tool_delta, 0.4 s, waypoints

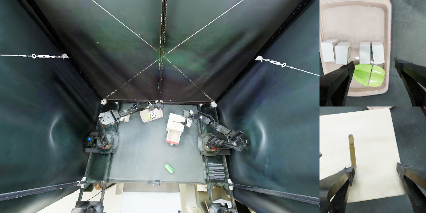R 229 1120 417, -65 72 23, 33 -1 94, 60. L -40 1159 486, 23 97 8, 37 -1 -93, 59. Camera 1241, 2 90 44, 100 -3 0

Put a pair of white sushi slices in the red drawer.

R487494505502496498500 L496500540501501501501
